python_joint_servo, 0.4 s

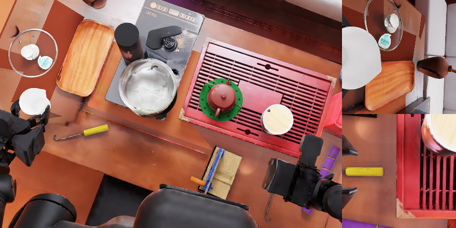R joints 9 -70 41 -121 -111 28 -56, 222 -289 87, 10 -2 -99, -11 -99 1, 45. L joints 42 31 17 -82 29 -10 -24, 282 490 62, 86 -10 -50, -12 -99 0, 73. Camera 156 37 1252, 15 3 -99, 21 -98 0
right.servo_j([0.148, -1.224, 0.708, -2.116, -1.931, 0.491, -0.981])
right.gripper.move(0.045)
left.servo_j([0.727, 0.533, 0.298, -1.423, 0.505, -0.172, -0.426])
left.gripper.move(0.073)

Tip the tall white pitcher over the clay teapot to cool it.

right.gripper.move(0.046)
left.servo_j([0.713, 0.527, 0.299, -1.405, 0.498, -0.178, -0.433])
left.gripper.move(0.033)
